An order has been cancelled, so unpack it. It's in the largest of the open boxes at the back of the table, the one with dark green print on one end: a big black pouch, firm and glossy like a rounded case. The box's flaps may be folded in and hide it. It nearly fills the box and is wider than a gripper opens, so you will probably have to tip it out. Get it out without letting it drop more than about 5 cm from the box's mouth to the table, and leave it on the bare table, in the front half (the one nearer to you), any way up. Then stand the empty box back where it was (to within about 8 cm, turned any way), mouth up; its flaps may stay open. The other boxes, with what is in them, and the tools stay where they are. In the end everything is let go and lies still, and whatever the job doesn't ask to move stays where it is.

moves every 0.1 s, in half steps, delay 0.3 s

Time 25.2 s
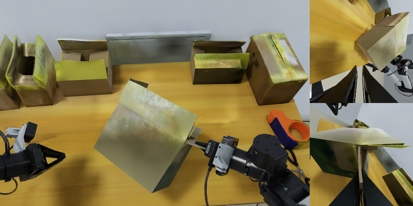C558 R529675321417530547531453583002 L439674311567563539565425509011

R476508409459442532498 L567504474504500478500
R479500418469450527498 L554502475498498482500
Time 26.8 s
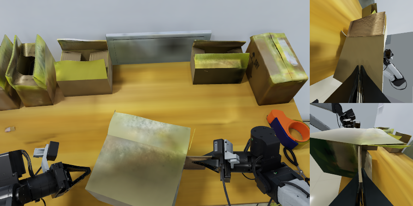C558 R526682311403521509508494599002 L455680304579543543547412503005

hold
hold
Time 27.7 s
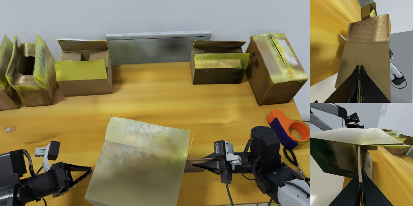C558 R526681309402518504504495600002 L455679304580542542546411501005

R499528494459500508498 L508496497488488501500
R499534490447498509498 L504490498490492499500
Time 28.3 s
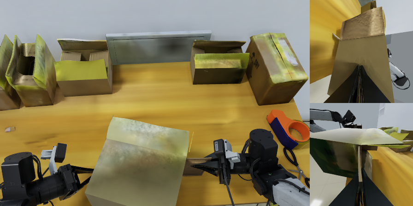C558 R525685309401514503504507600002 L460679303579544543547412503005

R505530510429496508498 L510468521
R505524514439498507498 L511466531
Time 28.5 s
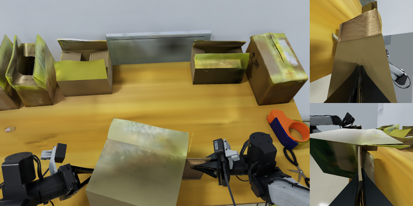C558 R525688309400510502503516599002 L460679303579544543547412505005

R503520512447500503498 L513466537
R503514508460502500498 L511468533
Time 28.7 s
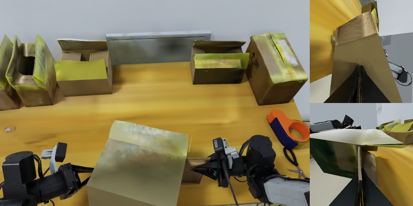C558 R525690309400506499501528596002 L460679304579544543547412504005

R501510510474504498498 L510466523
R499510510484506497498 L509462513506502497500
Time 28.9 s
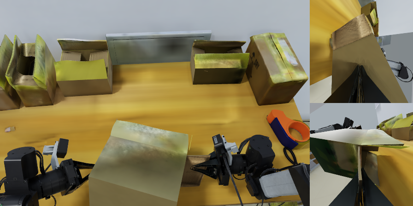C558 R526691310400503496498539592002 L461678306579544543547412504005

R497508514490508497498 L509458507508504497500
R497506516496510498498 L509456507510504497500
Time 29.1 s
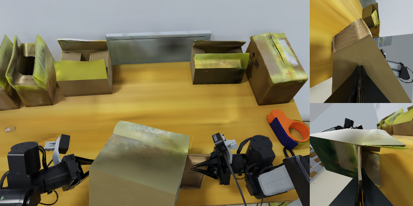C558 R526691310400502495497545589002 L461679309578545543547412506005

R497506516496510498498 L510456505510504495500
R497508516496510498498 L510460503510504495500
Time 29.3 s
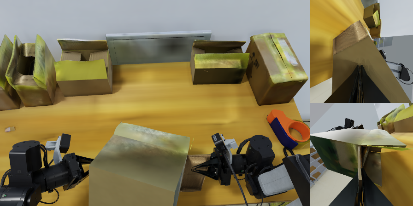C558 R526692309400502493495550586002 L461680310578546542548413508005

R497510516496510496498 L510462503509506495500
R497510514496510496498 L508466501508506497500
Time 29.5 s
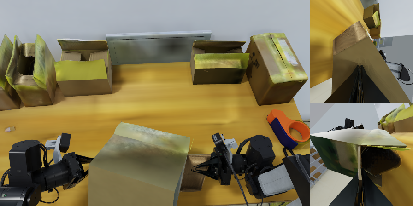C558 R526691309400502493495550586002 L461679310577546543548413508005

R497506514500510498498 L508468501508504497500
R497500514506508499498 L504480500506502499500
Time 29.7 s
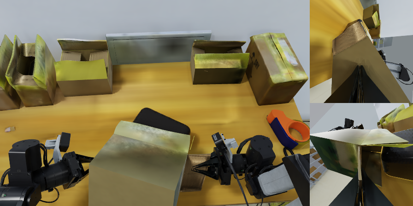C558 R526691309400502493495551586002 L462678310578546543548412508004

R497504508 L502492498
R498504504
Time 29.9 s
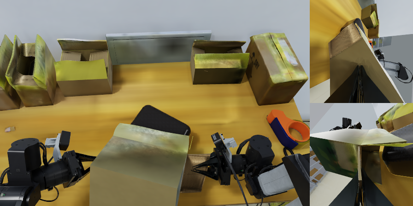C558 R526692309400503494497554584002 L462677310578545543547412506004

hold
hold
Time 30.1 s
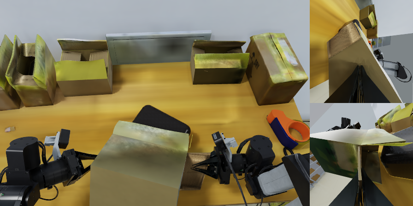C558 R526692310400503497499552585002 L462675311579544543547412504004

hold
hold
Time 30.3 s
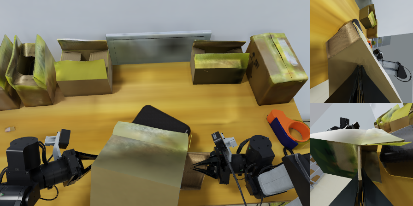C558 R526692311400503497500553585002 L462675311579544543547412504004

R495492488506500499498 L497514486
R492484475512498499498 L494526473
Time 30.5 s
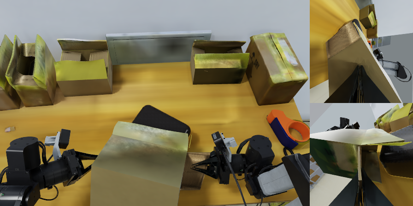C558 R526692311400503497500553585002 L462675311579544543547412504004

R486466455526498496498 L489522447502496498500
R484454436537498493498 L485526422500494498500
R486436434555500493498 L487520423502494498500
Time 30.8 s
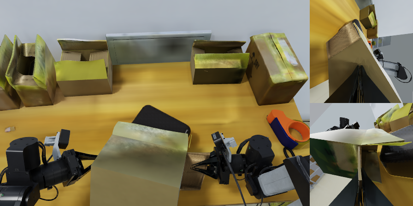C558 R526692310400504498500552585002 L462674310578543544547412503004

R487426447567500494498 L490512435504496498500
R487420461569502492498 L487530471
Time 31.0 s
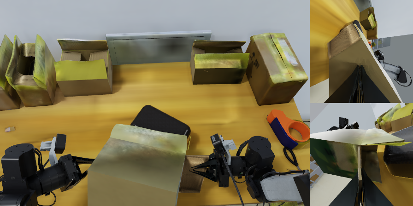C558 R525691308400505498501552586002 L461674308577543547547412503004

R488408477571504492498 L480538504502506496500
R490386499573508492498 L460564543502510496500
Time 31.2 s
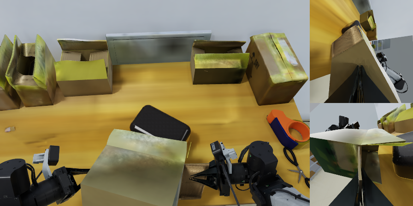C558 R524687301400509497502546589002 L459673301575542551547412503004

R494374518571514490498 L440594565498510498500
R501360534571520488498 L454604592498514502500
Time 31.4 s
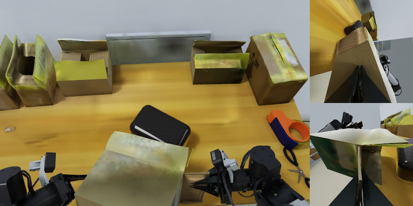C558 R523683295401514497502535594002 L457674298573543553547412505004

R504360545570524484498 L483598603504522502500
R507364551570530484498 L517596606492524497500
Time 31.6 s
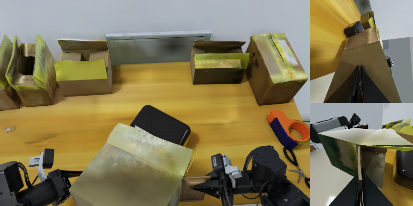C558 R522674292402519499502517599002 L454678302576540551544410506004

R507372555570532482498 L529600603478522494500
R511390557566536480498 L530590611472520494500
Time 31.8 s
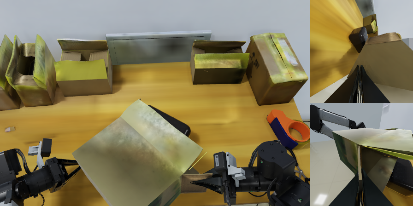C558 R522664293403523505506502600002 L449684313578539549544410501004

R513402559562538477498 L527578625476518494500
R513418561560540475498 L533572625482516494500
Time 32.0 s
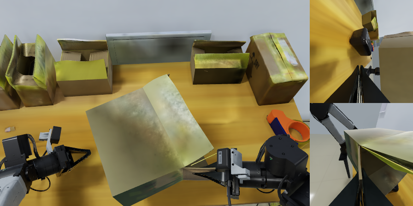C558 R522655295404525512510490599002 L450690321582537544543410496004

R512430563559542473498 L541570620484516497500
R514442568557544471498 L564558610486512497500
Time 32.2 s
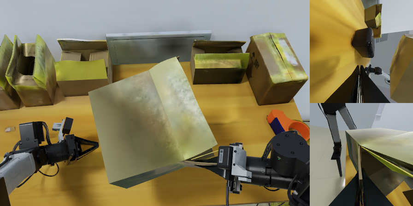C558 R522645299407529525516471594002 L455699333587537532540408499004

R516448570553548471498 L583550606488510497500
R520446588553558473498 L592544571486504497500
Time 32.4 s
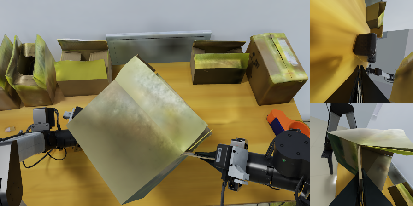C558 R522640301412530535520457588002 L458704345590536525537407500004

R514454586549556470498 L588544544482498500500
R512462587545558470498 L570542500476492502500
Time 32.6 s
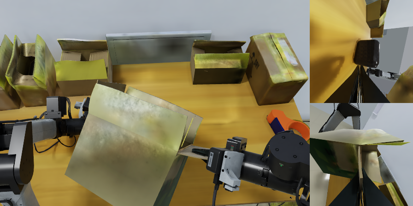C558 R520638303416533543519444581002 L465707355592534520536407497004

R508464587545558470498 L556542479477488506500
R506466591541558470498 L538542453477484508500
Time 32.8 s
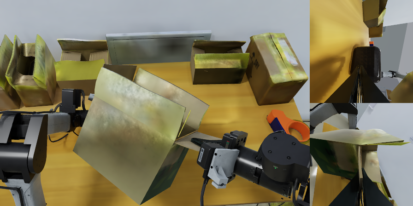C558 R520636308424534556522433571002 L475708361594531515533406492004

R506462593541558472498 L528548430475484512500
R499468600537558471498 L525536424479484510500
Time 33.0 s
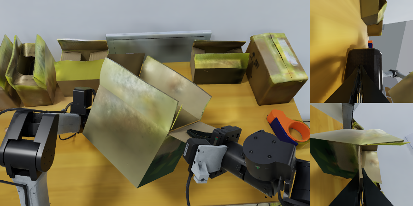C558 R518637314435536566521424562002 L483708361595529513531405492004

R493476606533558469498 L524514430489484509500
R486484609529558466498 L484504456493484509500
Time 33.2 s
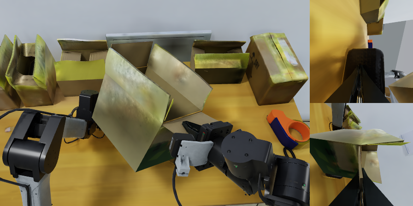C558 R516637320446536577519417552002 L487711357595530512531405495004

R484488613527560466498 L441506481491484509500
R485496617523560468498 L392498500497482510500
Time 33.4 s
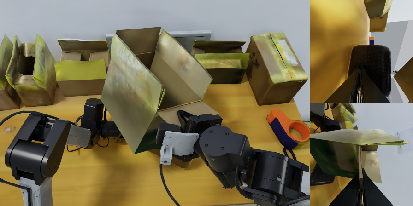C558 R513637327459533585517411543002 L491712349595531511531405498004

R487504621521560470498 L353490507503482510500
R487518619519556472498 L336476495513486509500
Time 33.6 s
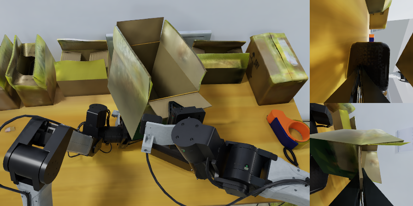C558 R510638332468532589512408537002 L493712345595531510531405499004

R484530615516554475498 L339466486523490508500
R489548599514548479498 L343458486533494509500
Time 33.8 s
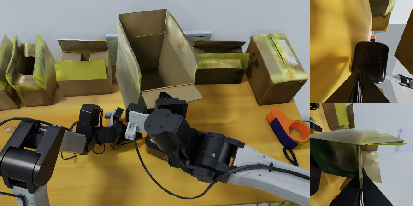C558 R504641343486530594505405531002 L484712345593534512533406509004

R492560584513542485498 L344452492541496512500
R502572564513534491498 L370460498547498514500
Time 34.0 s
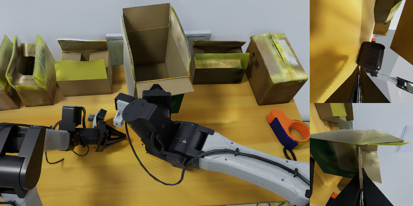C558 R499645352499528596500404528002 L471711343592536515534407518004

R505576555512530495498 L397472503551502517500
R517576540510524499498 L442492499539504516500
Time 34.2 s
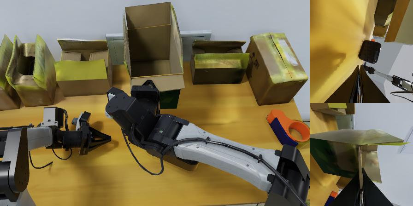C558 R495652359509526596495404527002 L458707340592536517532408523004

R523580532508522499498 L470506497527506514500
R530576523508518501498 L484514495513504511500
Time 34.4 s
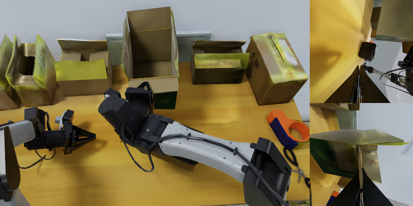C558 R493660363515525596493404526002 L447703341591535522532407517004

R535580517506518497498 L487514493505502509500
R537574515503516494498 L487514493501500506500
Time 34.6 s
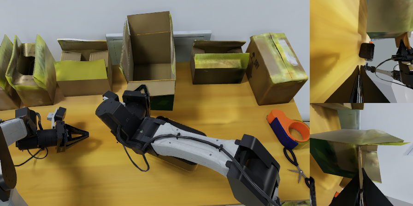C558 R491666364517524596493403525002 L444701341591535525534406508004

R537564515503516494498 L489516493499500506500
R535544515504516498498 L488516495497498506500
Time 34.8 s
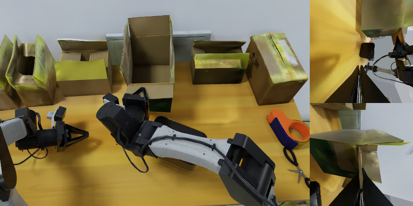C558 R490672365517522596496403523002 L444701341590535525535406502004

R535532515506514499498 L490516495495498506500
R535526515504514496498 L495514493496498504500
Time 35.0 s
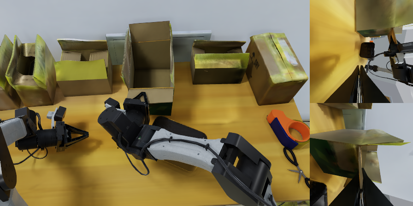C558 R491678365518523596494403524002 L444701341590535525536407501004

R535524515503514494498 L499510494
R535522515501514492498 L501508494
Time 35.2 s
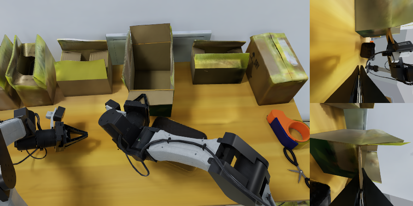C558 R491680365518522596496403523002 L443701341590535525537407500004

R535520515501514492498 L503506494
R535520515501514494498 L503506494
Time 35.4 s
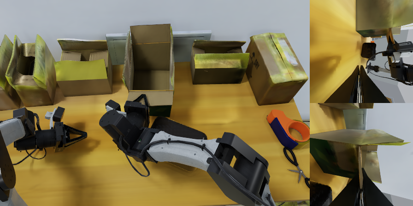C558 R491680365518521596497403522002 L442702341589537525538407501004

R535520515501514494498 L503504494
R531520513501512494498 L502502496
